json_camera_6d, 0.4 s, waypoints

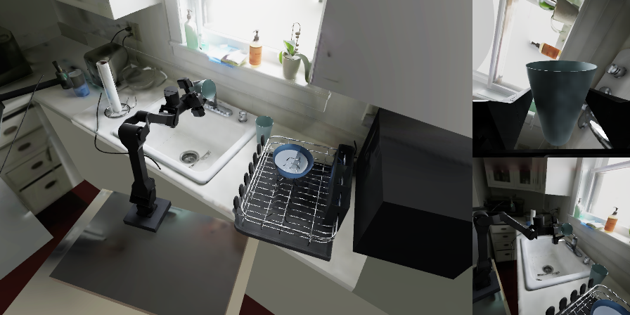R -156 -309 1330, 60 -61 51, 34 78 53, 76. Camera 1000, 0 -70 -71
{"arm": {"position": [-0.156, -0.309, 1.330], "rotation": [0.721, 0.140, -0.679, 0.344, 0.778, 0.525], "gripper": 0.076}}

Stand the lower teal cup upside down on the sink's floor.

{"arm": {"position": [-0.249, -0.356, 1.302], "rotation": [0.900, 0.343, -0.270, 0.006, 0.609, 0.793], "gripper": 0.071}}
